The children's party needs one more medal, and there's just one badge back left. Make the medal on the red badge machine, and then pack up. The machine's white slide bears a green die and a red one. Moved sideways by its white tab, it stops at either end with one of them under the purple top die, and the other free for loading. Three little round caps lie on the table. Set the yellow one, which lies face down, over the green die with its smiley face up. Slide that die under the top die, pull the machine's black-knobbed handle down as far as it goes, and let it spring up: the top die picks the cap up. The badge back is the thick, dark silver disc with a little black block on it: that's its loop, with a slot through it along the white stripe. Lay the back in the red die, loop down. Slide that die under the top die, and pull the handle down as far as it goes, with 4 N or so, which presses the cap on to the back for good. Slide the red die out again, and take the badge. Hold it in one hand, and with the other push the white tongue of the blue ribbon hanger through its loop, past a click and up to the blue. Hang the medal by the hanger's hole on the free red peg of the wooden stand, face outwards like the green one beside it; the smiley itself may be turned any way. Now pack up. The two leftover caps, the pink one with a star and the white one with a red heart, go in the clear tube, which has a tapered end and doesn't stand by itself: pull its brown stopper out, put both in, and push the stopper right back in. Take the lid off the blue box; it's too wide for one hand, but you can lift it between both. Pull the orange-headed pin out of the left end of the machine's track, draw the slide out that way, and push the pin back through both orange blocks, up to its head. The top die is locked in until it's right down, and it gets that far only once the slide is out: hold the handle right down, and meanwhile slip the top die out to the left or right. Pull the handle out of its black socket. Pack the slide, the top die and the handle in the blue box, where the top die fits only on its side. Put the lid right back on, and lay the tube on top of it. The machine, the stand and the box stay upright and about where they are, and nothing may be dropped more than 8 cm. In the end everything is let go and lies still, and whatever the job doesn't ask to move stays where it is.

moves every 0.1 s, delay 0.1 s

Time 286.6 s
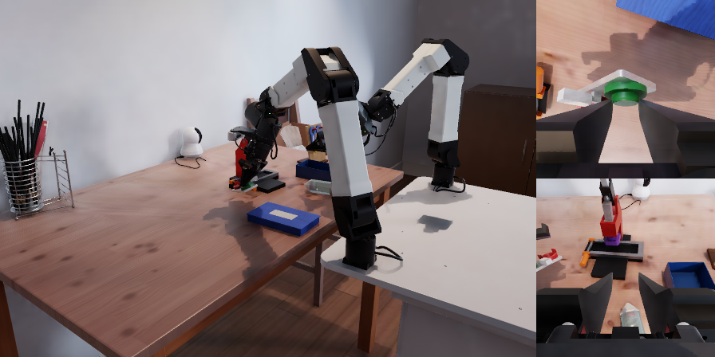C519 R531589580426548548444497417031 L484607548460591508475497403024

L502500499496478513490
L499500499497479514490
L494499500498480516490
L490498501498481517490
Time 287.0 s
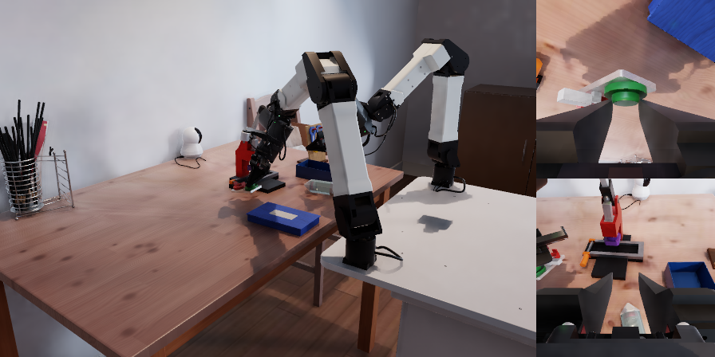C519 R531589580426548548444497417031 L486609551447585493502494400024

L484497502499482519490
L480496502500483520490
L480501500500487517490
L483505499499490514490
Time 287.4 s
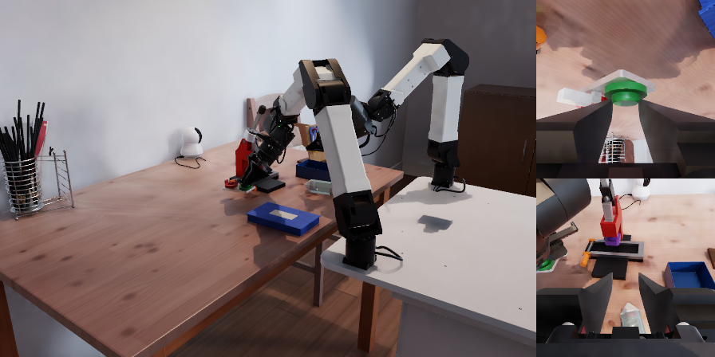C519 R531589580426548548444497417031 L481610554435574484522499403024

L488504498499494510490
L492504496498497507490
L495504495497499506490
L496506494496499505490
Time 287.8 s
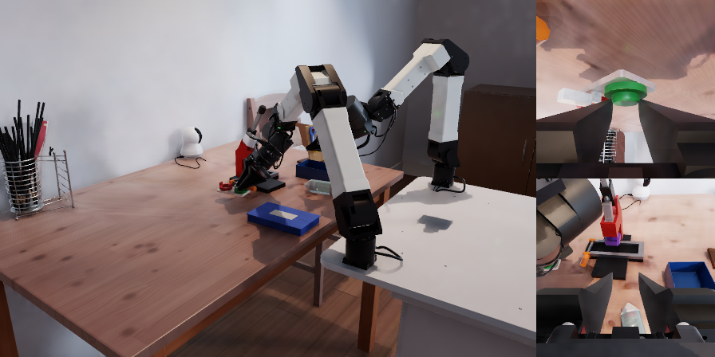C519 R531589580426548548444497417031 L479613555432571482527501404024

L496505494497499504490
L496504494497499504490
L496504494497499504490
L496505494496499504490
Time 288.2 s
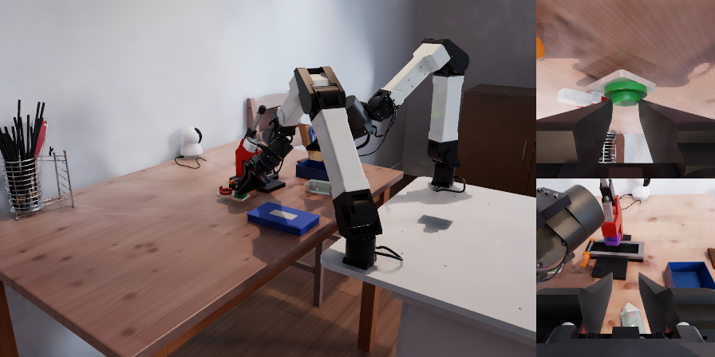C519 R531589580426548548444497417031 L479616555432571482527502404024

L496503494496499504490
L496500493496499504490
L496497493497499504490
L496496493497499504490
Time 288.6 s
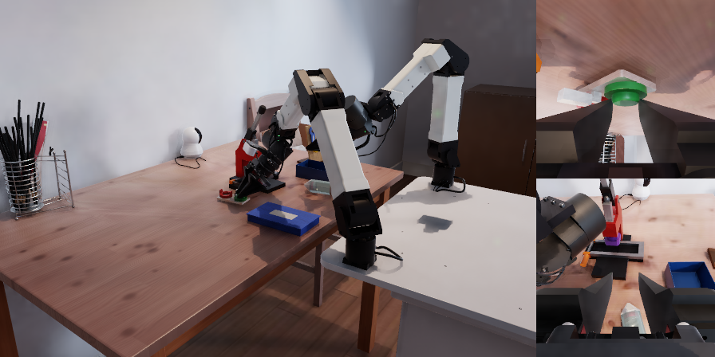C519 R531589580426548548444496417031 L479618555432571482527501404024

L496496493496499504490
L497495494496499504490
L497496495497500503490
L499498497
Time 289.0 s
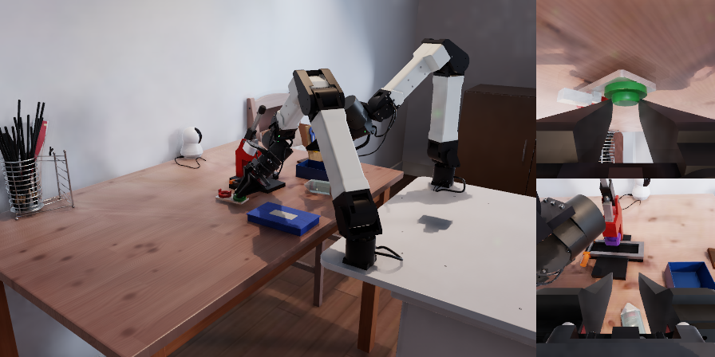C519 R531589580426548548444496417031 L478617554430569480528500404024

hold
hold
hold
hold
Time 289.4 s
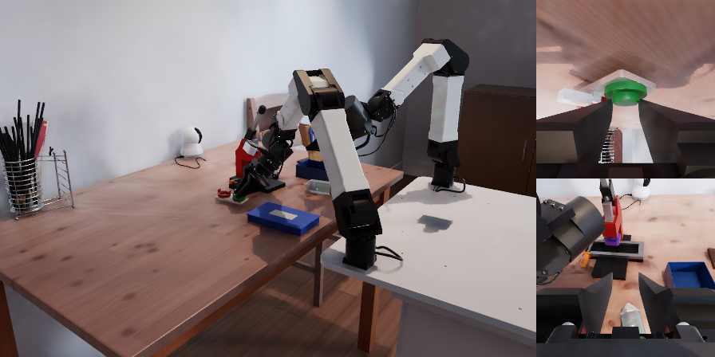C519 R531589580426548548444497417031 L478618553430568480527499404024

L500503500
L500506500
L500508500
L500509501
L500510500
L500510500
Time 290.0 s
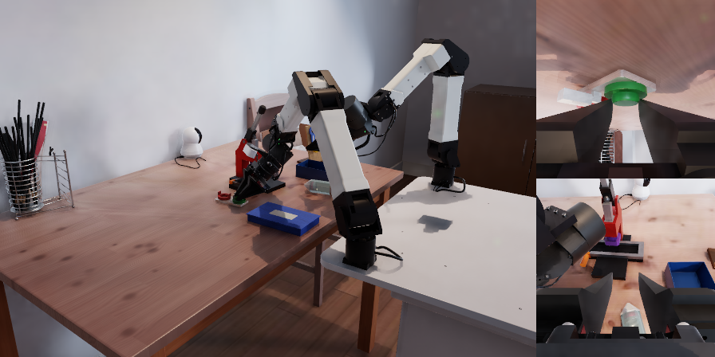C519 R531589580426548548444497417031 L478619553429568480527500404024

L500511500
L502511500
L500500500500500500490
hold
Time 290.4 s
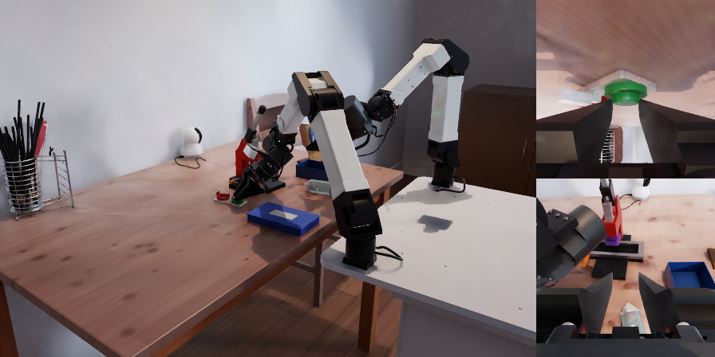C519 R531589580426548548444497417031 L477619554427566480527500404024

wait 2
L500501500500500500514
L500501500500500500513
L500501500500500500511
hold
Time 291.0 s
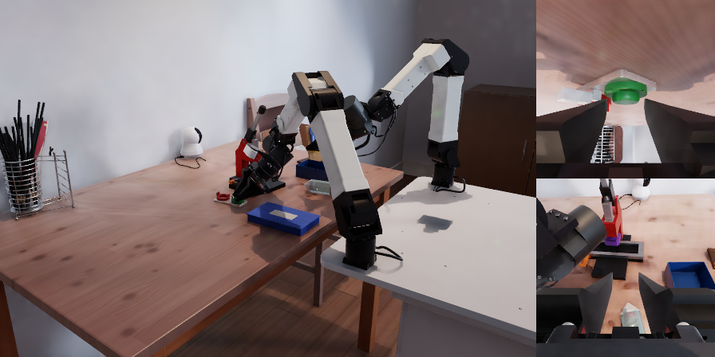C519 R531589580426548548444497417031 L477619554427565479527500404035

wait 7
L500494500
L500487500
L500474499
L500463497
L500465484501499499500
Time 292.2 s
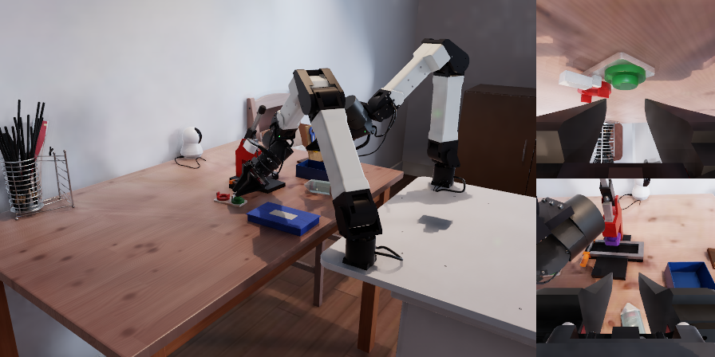C519 R531589580426548548444497417031 L477614553427565480527500404035

L500472473500498498500
L500478469500497498500
L498479468500497498500
L498478468500497498500
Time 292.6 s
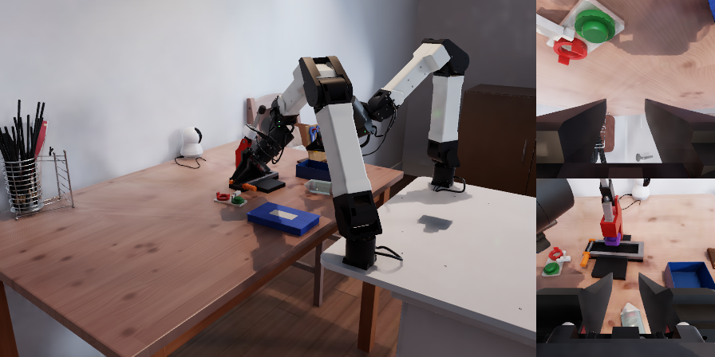C519 R531589580426548548444497417031 L477602543429567478531501405035

L499477468500498498500
L500485479
R494501497500499499500 L497486479501498498500
R488502493 L494484474501497498500
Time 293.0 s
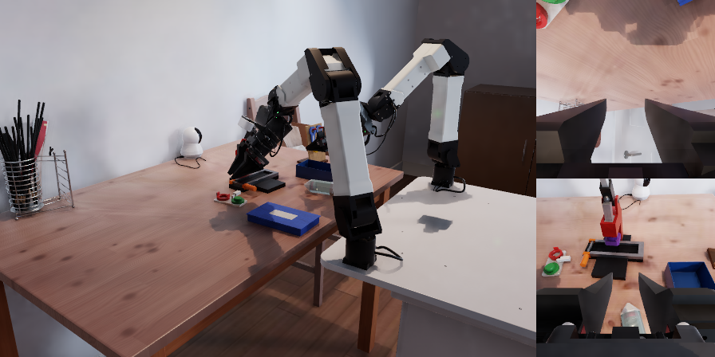C519 R531589580426548548444496417031 L476596534431568476533500406035

R485504490499499497500 L491478468502495498500
R491505493499499497500 L495486480501497498500
R486505488498498497500 L490490482501497497500
R477506482498497496500 L484488478501495497500
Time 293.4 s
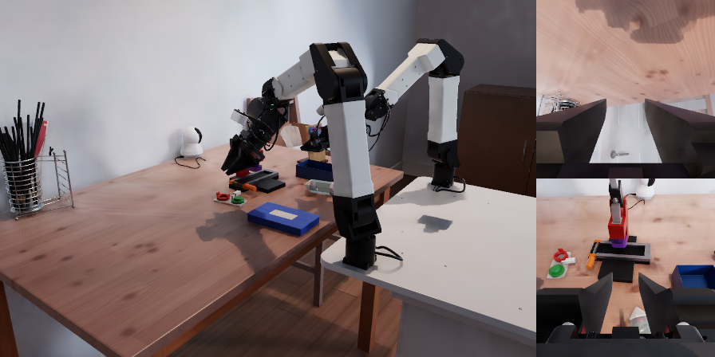C519 R525589577427549548444497417031 L473591524434570473538500408035

R472506478498497495500 L477483473502493498500
R484506486498498496500 L487488484502497498500
R485506486498498495500 L487490485502497498500
R478505483498498495500 L482488480502496498500
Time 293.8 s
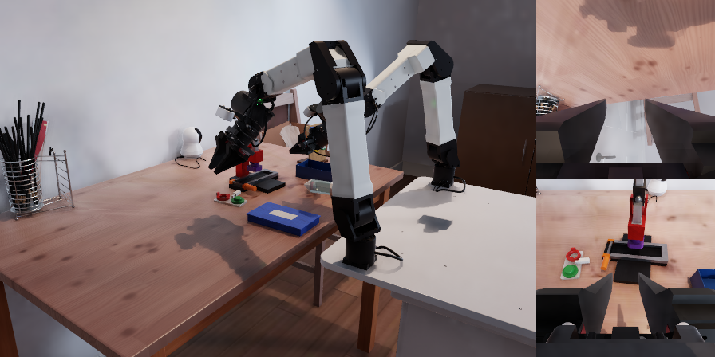C519 R518589571428553545446498416031 L466587516438572469545501411035

R473506478498497494500 L476484473502494499500
R484507486499498495500 L485488484502497499500
R485509487498498495500 L490487483502498499500
R478510485498498495500 L490484477502498499500
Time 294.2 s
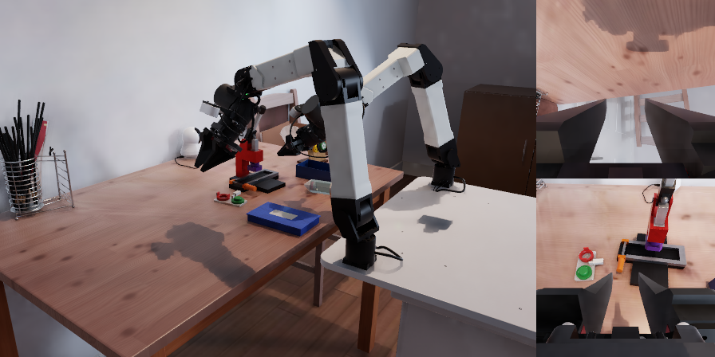C519 R509590565429556543447499415031 L459583508441574467550501414035

R473512481498497495500 L485479469502497500500
R484511487499498495500 L490485481
R483515488498498495500 L497493494
R476519486498498495500 L501497501
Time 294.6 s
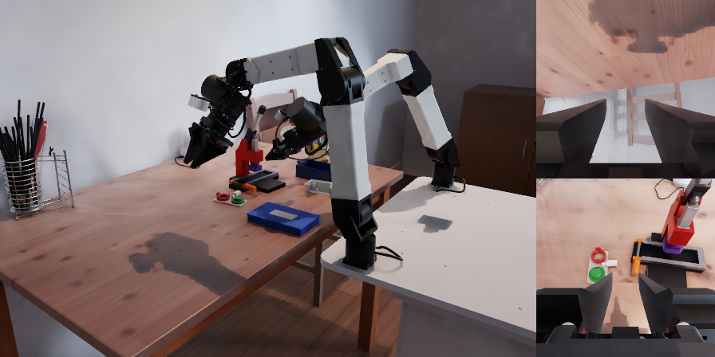C519 R499592559431560540449499414031 L455578499443574465554502416035

R474523486498498495500 L501497502
R476527489498499494500 L500497501
R474529491498499495500 L500497501
R477529493499499495500 L500497501
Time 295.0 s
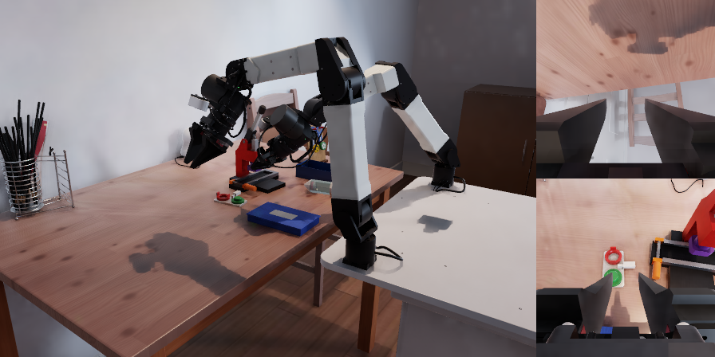C519 R488599554433564538450499413031 L455578499443575466553502415035

R483529497499499495500 L500498501
R487526499499499496500
R489523500499499497500
R492520500
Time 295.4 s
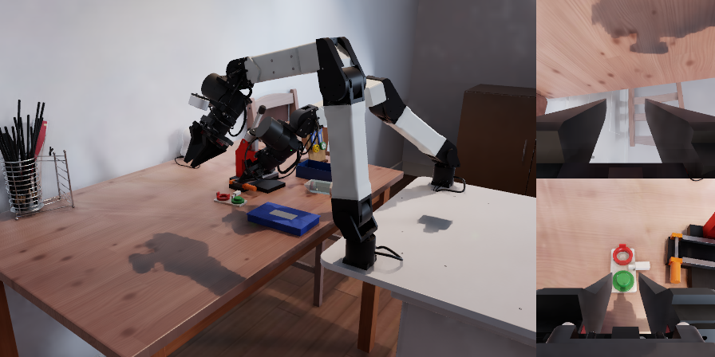C519 R483606553434566537450500413031 L455577499443575466553503415035

R495518501
R496516502
R496515502
R496515502
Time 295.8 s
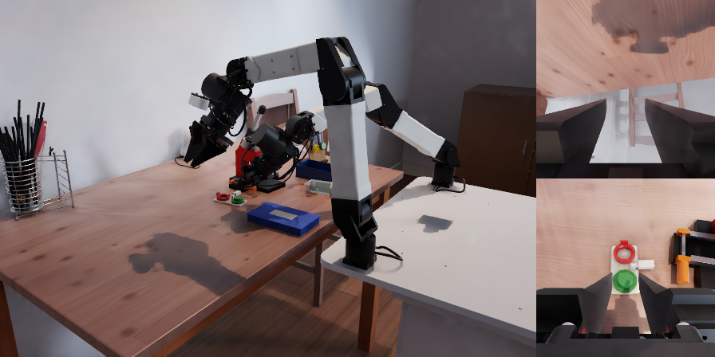C519 R481610553435567537451500413031 L455577499443575466553503415035

R496514501
R496515502
R497514502
R497511501
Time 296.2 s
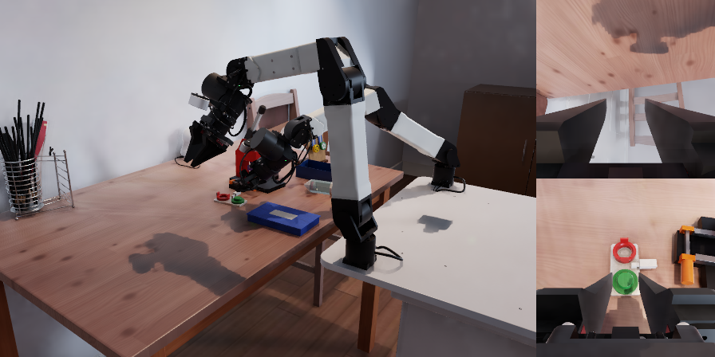C519 R480613553435567537451500413031 L455577499442575466553503415035

R498508501
R499508501
R499508501
R499508501
R499508500
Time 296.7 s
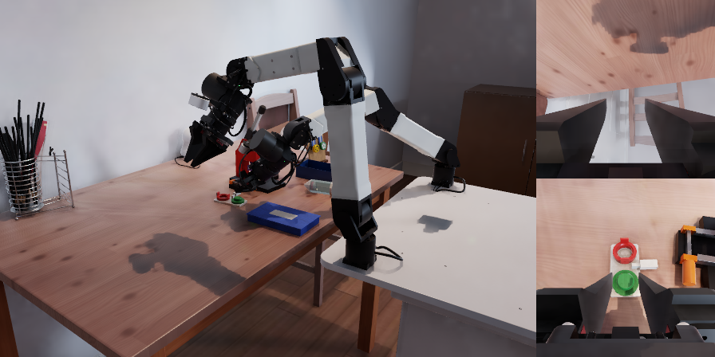C519 R480614553435567537451500413031 L455577499442575466553503415035

R500506500
R500503500
hold
hold
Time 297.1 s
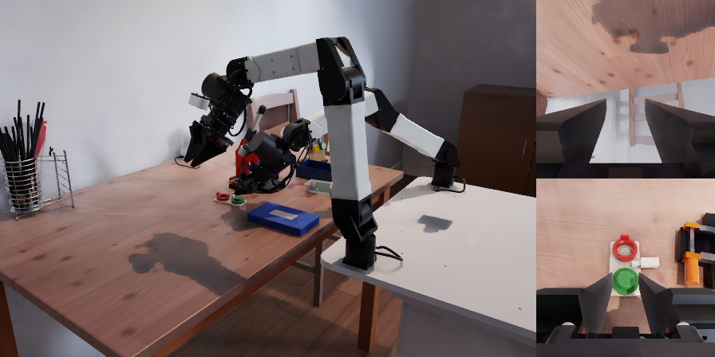C519 R480615554436567536451500413031 L455577499442575466553503415035

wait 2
R499503501
R497505502
R497506502
R497505501
R496504501
R496504501
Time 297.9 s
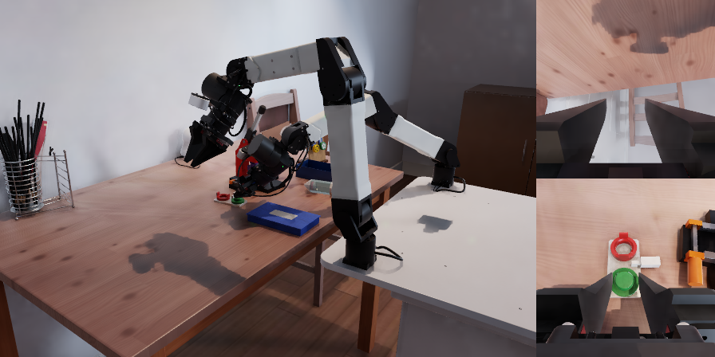C519 R479618554436568536451501413031 L455577499442575466553503415035

R497505501
R498506501
R498505500
R499506500
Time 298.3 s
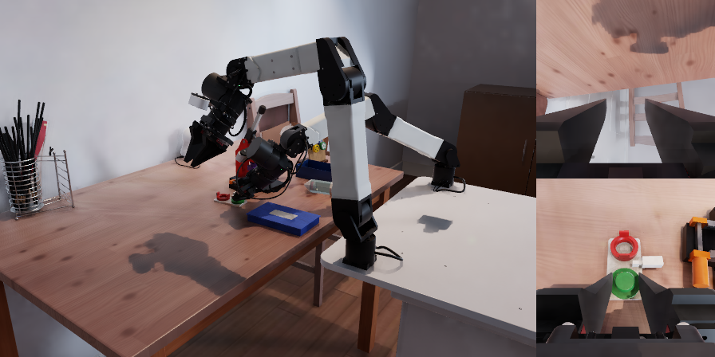C519 R478620555435567536451500413031 L455577499442575466553503415035

R500508500
R501509500
R502509500
R500500500500500500500
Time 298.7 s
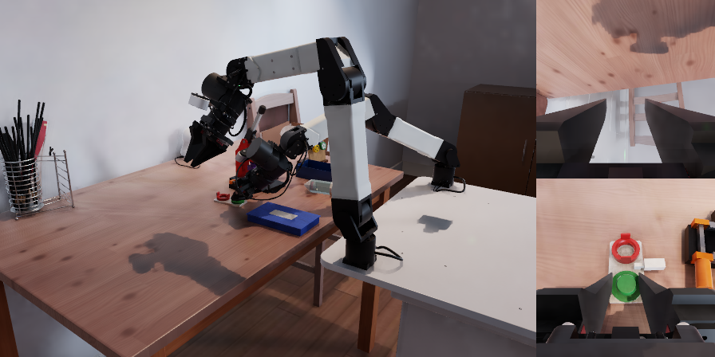C519 R477620555434566536451499413031 L455577499442575466553503415035

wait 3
R502501500
R503501499501500497500
R503501500501500497469
R503501500500500498469
